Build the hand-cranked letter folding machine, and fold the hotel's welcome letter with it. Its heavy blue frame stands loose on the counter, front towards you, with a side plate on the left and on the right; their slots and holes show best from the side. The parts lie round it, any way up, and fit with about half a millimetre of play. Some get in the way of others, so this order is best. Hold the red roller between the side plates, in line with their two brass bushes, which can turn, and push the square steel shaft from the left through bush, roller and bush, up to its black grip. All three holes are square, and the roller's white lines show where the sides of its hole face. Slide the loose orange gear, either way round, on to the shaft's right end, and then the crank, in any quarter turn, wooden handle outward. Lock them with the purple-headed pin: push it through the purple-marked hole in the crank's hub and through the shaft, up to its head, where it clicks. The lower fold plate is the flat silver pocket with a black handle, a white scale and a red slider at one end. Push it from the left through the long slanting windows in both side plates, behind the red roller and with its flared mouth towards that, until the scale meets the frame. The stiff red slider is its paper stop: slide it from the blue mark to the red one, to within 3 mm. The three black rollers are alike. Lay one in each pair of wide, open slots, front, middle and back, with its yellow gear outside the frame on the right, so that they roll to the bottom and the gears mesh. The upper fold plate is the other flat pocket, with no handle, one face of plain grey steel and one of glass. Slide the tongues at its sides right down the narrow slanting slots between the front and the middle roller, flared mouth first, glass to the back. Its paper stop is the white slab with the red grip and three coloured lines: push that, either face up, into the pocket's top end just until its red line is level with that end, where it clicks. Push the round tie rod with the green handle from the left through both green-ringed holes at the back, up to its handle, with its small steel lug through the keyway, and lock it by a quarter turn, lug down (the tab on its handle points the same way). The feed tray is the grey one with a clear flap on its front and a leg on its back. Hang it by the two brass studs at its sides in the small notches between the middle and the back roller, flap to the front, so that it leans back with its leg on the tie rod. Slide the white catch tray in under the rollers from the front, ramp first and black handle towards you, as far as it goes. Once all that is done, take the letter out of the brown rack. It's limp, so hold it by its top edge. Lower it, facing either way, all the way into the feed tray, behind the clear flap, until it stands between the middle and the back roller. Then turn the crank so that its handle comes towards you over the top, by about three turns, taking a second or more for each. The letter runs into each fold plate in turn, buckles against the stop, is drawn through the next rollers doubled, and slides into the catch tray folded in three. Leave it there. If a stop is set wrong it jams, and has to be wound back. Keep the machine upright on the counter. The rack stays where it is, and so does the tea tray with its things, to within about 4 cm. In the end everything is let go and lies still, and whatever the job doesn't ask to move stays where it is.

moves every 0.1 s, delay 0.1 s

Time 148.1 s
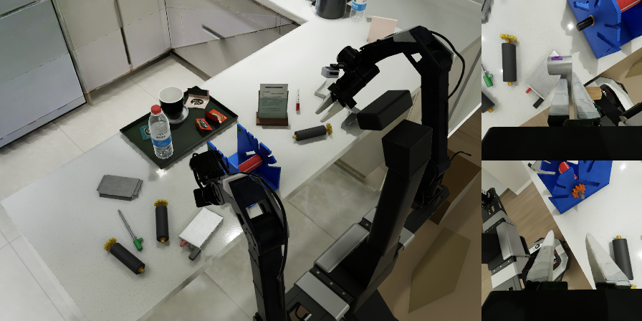C549 R559739501428556460475533591042 L484745433492581558597494521006

L523501521508498500495
L530502526509499501495
L521503516505500501495
L521504516505500500495
